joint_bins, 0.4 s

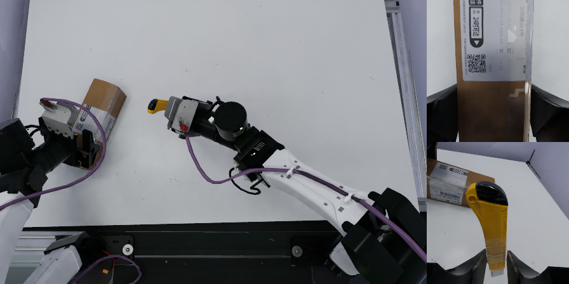R joints 45 104 58 32 -17 -26, 343 93 142, 44 88 -21, 87 -35 35, 22. L joints 16 70 32 -16 25 29, 281 335 50, 66 -23 -71, -32 -95 1, 71. Camera 144 0 749, 19 0 -98, 0 -100 0

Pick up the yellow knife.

130 145 138 145 121 122 45 128 128 128 128 128 128 160
